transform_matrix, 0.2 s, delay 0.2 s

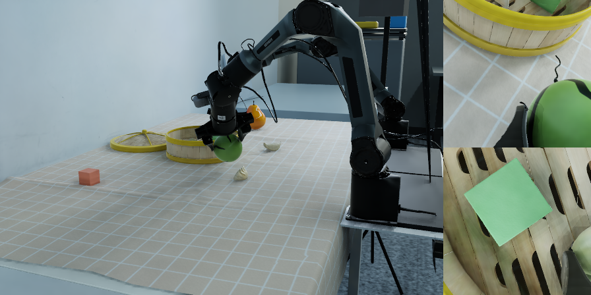R 475 -81 46, 15 33 -93, 87 -49 -3, 22. L 372 118 86, 22 -68 -70, -81 -52 25, 71. Camera -70 1241 368, 36 -90 -24, -93 -37 -1
right matrix: 0.465 0.872 0.153 0.475 0.809 -0.489 0.325 -0.081 0.359 -0.028 -0.933 0.046; gripper: 0.022
left matrix: 0.535 -0.815 0.223 0.372 -0.515 -0.523 -0.679 0.118 0.670 0.249 -0.699 0.086; gripper: 0.071

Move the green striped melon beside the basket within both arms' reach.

right matrix: 0.459 0.875 0.156 0.475 0.812 -0.484 0.326 -0.081 0.361 -0.024 -0.932 0.047; gripper: 0.016
left matrix: 0.429 -0.885 0.183 0.350 -0.603 -0.431 -0.671 0.067 0.673 0.177 -0.719 0.086; gripper: 0.065
